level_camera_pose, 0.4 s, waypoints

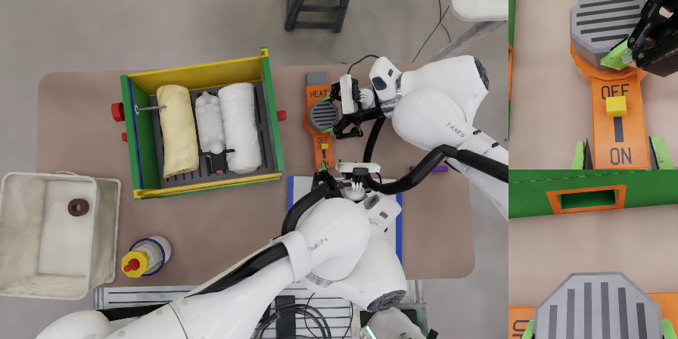R 171 790 182, -69 72 -6, -8 1 100, 75. L 184 747 51, -7 71 70, 100 2 9, 42. Camera 845, -1 100 6, 100 1 0
R543697296431572494492501600075 L546687263493571570600502509042

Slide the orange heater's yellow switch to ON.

R543698296431572494492501600035 L545696272493571570600501509042
